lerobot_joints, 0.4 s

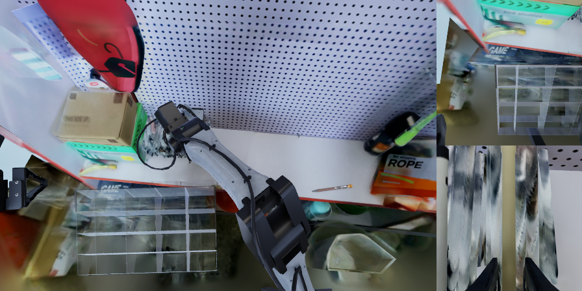R joints 35 128 110 -48 19 36, 464 27 93, 50 -4 -87, -9 -100 0, 21. L joints 34 84 103 -87 15 31, 266 358 297, 45 -1 -89, 0 -100 1, 98. Camera 108 -30 706, 48 -2 -88, -5 -100 0
{"right_j1.pos": 34.8, "right_j2.pos": 127.7, "right_j3.pos": 109.6, "right_j4.pos": -48.1, "right_j5.pos": 18.8, "right_j6.pos": 36.1, "right_grip.pos": 22, "left_j1.pos": 34.4, "left_j2.pos": 83.8, "left_j3.pos": 103.4, "left_j4.pos": -87.4, "left_j5.pos": 15.3, "left_j6.pos": 31.1, "left_grip.pos": 100}

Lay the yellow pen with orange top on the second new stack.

{"right_j1.pos": 35.0, "right_j2.pos": 127.2, "right_j3.pos": 111.6, "right_j4.pos": -50.4, "right_j5.pos": 19.4, "right_j6.pos": 36.7, "right_grip.pos": 29, "left_j1.pos": 34.4, "left_j2.pos": 83.8, "left_j3.pos": 103.4, "left_j4.pos": -87.4, "left_j5.pos": 15.3, "left_j6.pos": 31.1, "left_grip.pos": 100}
